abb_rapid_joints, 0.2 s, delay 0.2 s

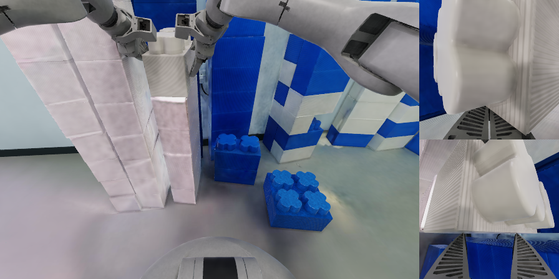R joints 46 -16 -76 -80 6 -53 47, 762 94 879, 71 34 -62, 67 -4 75, 100. L joints -53 60 87 -100 -3 36 -50, 775 266 889, 80 -9 -59, -60 0 -80, 0. Base. Camera 45 26 1052, 78 0 -62, 0 -100 0
T_ROB_R: MoveAbsJ [46.0,-16.2,-75.9,-80.1,5.9,-52.8,47.5], vmax, fine, tool0;
T_ROB_R: g_MoveTo 100.2;
T_ROB_L: MoveAbsJ [-53.4,60.1,87.3,-99.7,-3.0,36.3,-50.5], vmax, fine, tool0;
T_ROB_L: g_MoveTo 0.0;
Set_base [0.0,0.0,0.0];

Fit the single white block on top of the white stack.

T_ROB_R: MoveAbsJ [45.5,-16.6,-75.9,-81.3,5.9,-52.4,47.2], vmax, fine, tool0;
T_ROB_R: g_MoveTo 99.6;
T_ROB_L: MoveAbsJ [-53.0,60.5,87.3,-100.6,-3.2,35.7,-49.9], vmax, fine, tool0;
Set_base [0.1,0.0,0.0];
